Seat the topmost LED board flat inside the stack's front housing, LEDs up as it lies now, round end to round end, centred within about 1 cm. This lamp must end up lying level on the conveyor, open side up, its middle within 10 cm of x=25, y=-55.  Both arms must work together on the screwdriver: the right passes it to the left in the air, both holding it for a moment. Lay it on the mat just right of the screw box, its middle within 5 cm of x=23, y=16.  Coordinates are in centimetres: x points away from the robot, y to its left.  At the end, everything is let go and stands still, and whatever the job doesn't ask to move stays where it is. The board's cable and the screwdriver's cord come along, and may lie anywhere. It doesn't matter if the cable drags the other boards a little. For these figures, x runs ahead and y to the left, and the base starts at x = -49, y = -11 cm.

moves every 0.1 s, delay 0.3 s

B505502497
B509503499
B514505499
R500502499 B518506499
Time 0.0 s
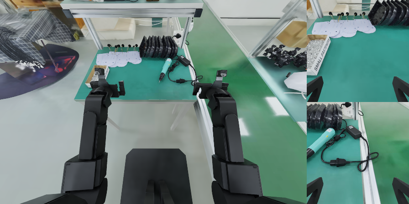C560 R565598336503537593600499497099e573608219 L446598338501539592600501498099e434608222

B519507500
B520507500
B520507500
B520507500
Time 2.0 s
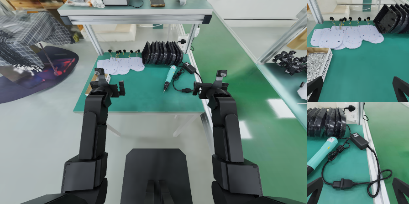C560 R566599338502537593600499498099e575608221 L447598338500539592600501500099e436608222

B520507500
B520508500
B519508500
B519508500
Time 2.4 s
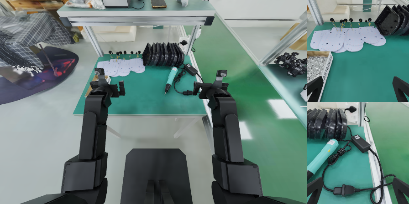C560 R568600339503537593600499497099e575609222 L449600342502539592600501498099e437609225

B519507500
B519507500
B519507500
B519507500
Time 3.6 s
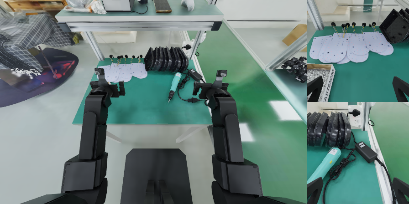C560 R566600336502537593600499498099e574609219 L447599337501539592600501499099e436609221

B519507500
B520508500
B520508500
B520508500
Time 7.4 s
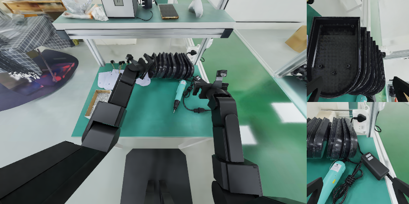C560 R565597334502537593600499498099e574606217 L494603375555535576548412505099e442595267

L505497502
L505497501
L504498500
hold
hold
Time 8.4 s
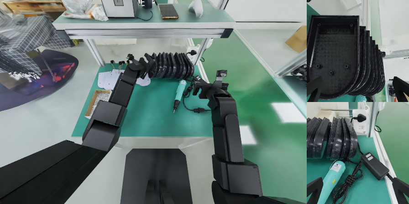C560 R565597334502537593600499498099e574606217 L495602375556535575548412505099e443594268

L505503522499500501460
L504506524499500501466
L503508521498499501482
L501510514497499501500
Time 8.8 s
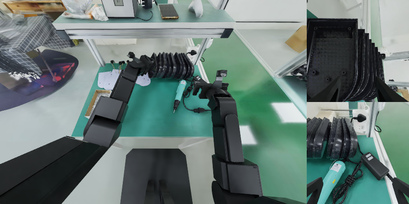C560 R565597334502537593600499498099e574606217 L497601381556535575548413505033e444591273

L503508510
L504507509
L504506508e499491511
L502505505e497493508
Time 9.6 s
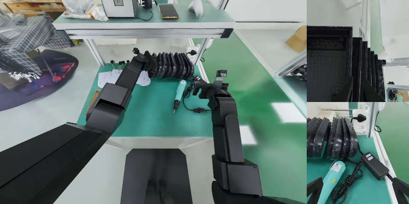C560 R565597334502537593600499498099e574606217 L502603390557536574548412506014e447584283

L503505503
L504504502
L502503501
L499502500
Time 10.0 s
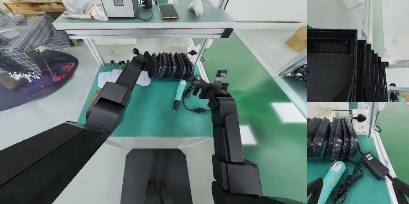C560 R565597334502537593600499498099e574606217 L502605391556537574548413508014e447583284

L498502500
L498502500
L498501500
L498502500
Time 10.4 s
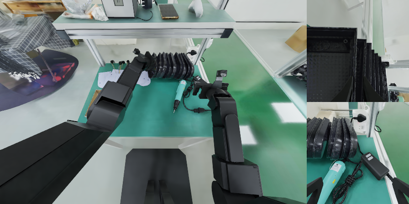C560 R565597334502537593600499498099e574606217 L502605392556537574548413508014e448582284

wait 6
L499502500
L499504500
L500504500500500500485
L499504500500500500485
L500502500
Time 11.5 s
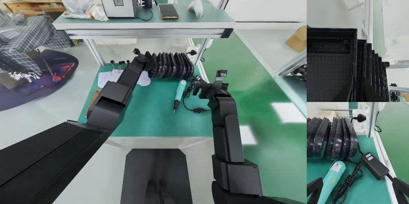C560 R565597334502537593600499498099e574606217 L502605392556537574549413507014e448582284

L500502499
hold
hold
hold
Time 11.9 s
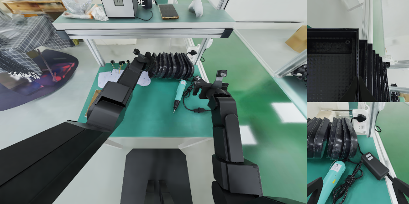C560 R565597334502537593600499498099e574606217 L502605392556537574549413507002e447583284

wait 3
L495497498
L491494496
L485488486501501503498
L478488477501500507498
L483491468503501512498
L495491462503502515498
L504491471503503509498
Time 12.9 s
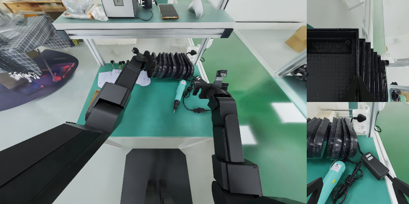C560 R565597334503537593600499498099e574606217 L497603388554541574553416508002e444585281

L506490472504504509498
L498495468502502514498
L498497471502502510498
L502499469502502510498
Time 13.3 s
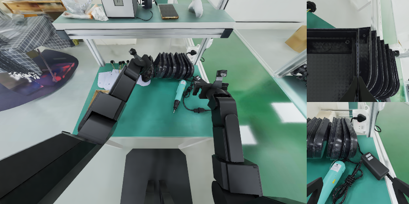C560 R565597334502537593600499498099e574606217 L496601376546549574568427505002e438589274

L500501466501502513498
L503500468501503510498
L501503468502502510498
L502505464501502511498
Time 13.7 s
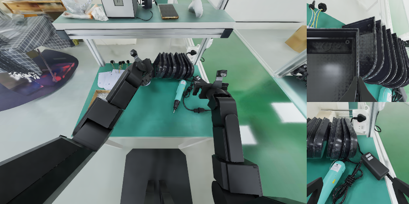C560 R565597334502537593600499498099e574606217 L495602364538556574581441504002e434591270

L503508462500503511498
L505510462501503511498
L503510463501502511498
L505513460500503510498
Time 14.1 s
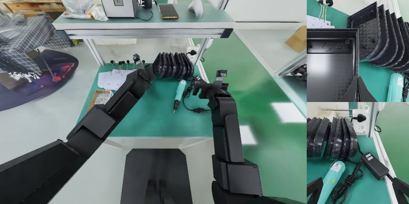C560 R565597334502537593600499498099e574606217 L495604352529561574590456502002e431592267

L504509474500502505498
L503510474499502506498
L500511469500501509498e495499498
L504514461500503510498
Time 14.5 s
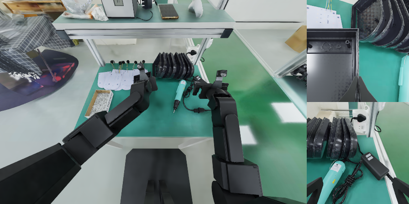C560 R565597334502537593600499498099e574606217 L496608340522563574595468499002e428592264

L503510474499502507498
L504511474498502506498
L501511470500501509498
L504514463500503510498
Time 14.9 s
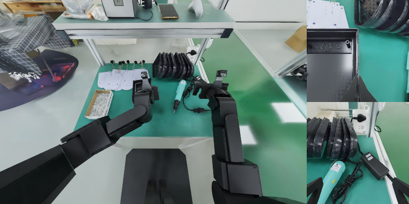C560 R565597334502537593600499498099e574606217 L497612329514566574598481498002e428592264

L503510475500502506498e502507490
L501512480499502505498e503510484
L498513480498499505498
L500514481498499505498
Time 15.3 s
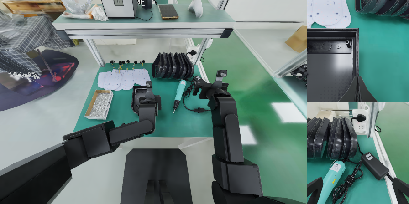C560 R565597334502537593600499498099e574606217 L498615319507565576600494496002e429593264

L503512484499500504498e506510483
L503512484498501503498e506512478
L502512487497499500498
L498506497
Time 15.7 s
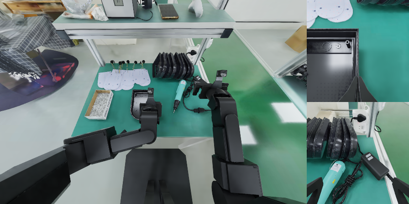C560 R565597334502537593600499498099e574606217 L497617313502564577600503495002e430595259

L499505502
L499509500e504507487
L499511498e504508484
L499511496497497499498
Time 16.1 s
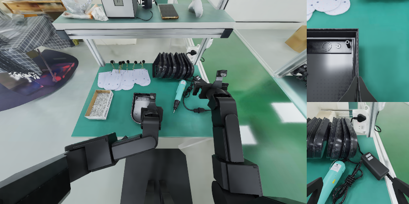C560 R565597334502537593600499498099e574606217 L497620310502565576600503495002e430598254

L500508498
L500503501
L499502500
L500502500499499499514
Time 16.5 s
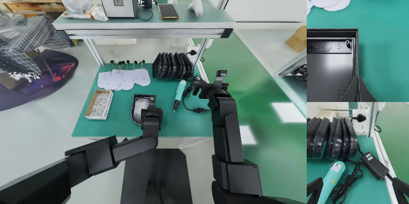C560 R565597334502537593600499498099e574606217 L497624310501566575600504495002e431599252

L499502500499499499512
L500502499499499499509
L500502498
L501502498
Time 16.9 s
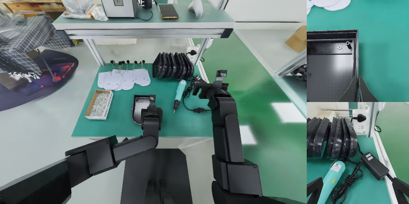C560 R565597334502537593600499498099e574606217 L497624310501566575600504496012e431599251

hold
hold
hold
hold
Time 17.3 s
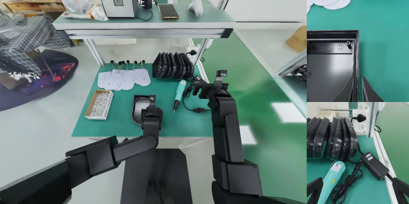C560 R565597334502537593600499498099e574606217 L497624310501567575600503496013e431599251

hold
L500493500
L500486500
L490469510502501500540
L481458517502501499540
L471460531504501500540e472482520
L466474535501500500540e470481517
L466486531498499500540
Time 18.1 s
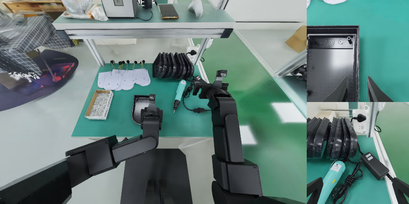C560 R565597334502537593600499498099e574606217 L495618309501571570600502496046e429598253

L476485525502499501525
L476484526502499501510
L476489527498500501500
L464486535499499502500
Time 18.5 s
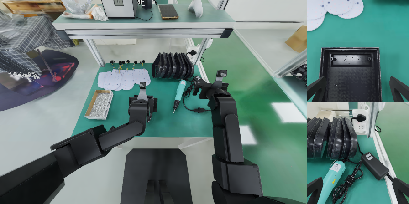C560 R565597334502537593600499498099e574606217 L484614319501574568600502496097e420592258

L472486529
L472489526501498503500
L473493527497500502500
L463488537498498502500
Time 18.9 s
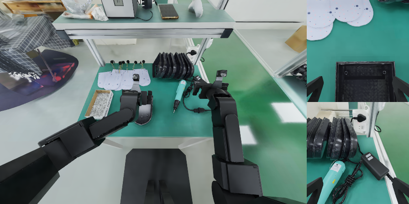C560 R565597334502537593600499498099e574606217 L476612326503577563600500495098e413587261

L468487530501497502500
L472489527501498502500
L473493526497500502500
L462488535498497503500
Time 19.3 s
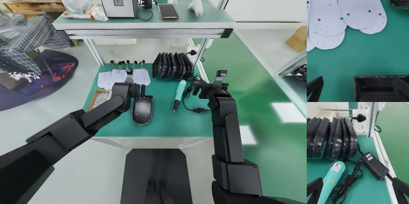C560 R565597334502537593600499498099e574606217 L468611335503581559600500495098e408582264

L468487529500497503500
L471490526499498502500
L472493526497500501500
L460488535498497503500
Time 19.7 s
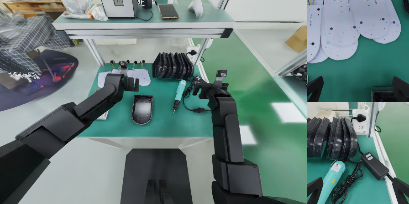C560 R565597334502537593600499498099e574606217 L460611343503584554600500495098e404577266

L467487528499496503500e488478513
L470492526499497502500e491480512
L470497526497500502500
L462500530496498503500
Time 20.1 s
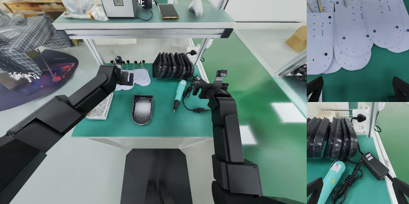C560 R565597334502537593600499498099e574606217 L452610351503588548600499495098e402572269

L468496524499497503500
L469497524499497503500
L470502525498499502500
L465503529498497502500
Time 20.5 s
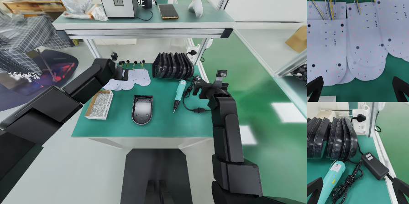C560 R565597334502537593600499498099e574606217 L444613358503591542600499494098e400567273

L472500523499497502500
L481503517500498501500
L490505513
L493506511500499501500
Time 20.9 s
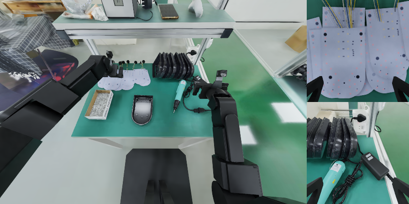C560 R565597334502537593600499498099e574606217 L433617365502592538600500495098e401564276

L493503510
L495500511
L495498510501500500500
L496497510
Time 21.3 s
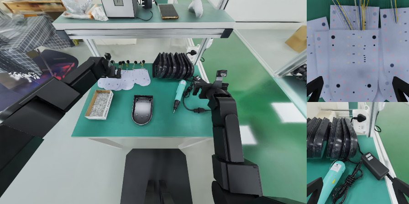C560 R565597334502537593600499498099e574606217 L431622367502593537600500495098e402564277

L496497510
L497497510
L498496510501500501500
L498493509
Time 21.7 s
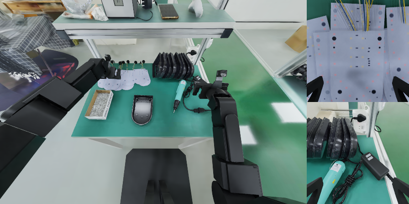C560 R565597334502537593600499498099e574606217 L429625368502593536600500495098e403564278

L499490508
L500490507
L500490507
L500492505
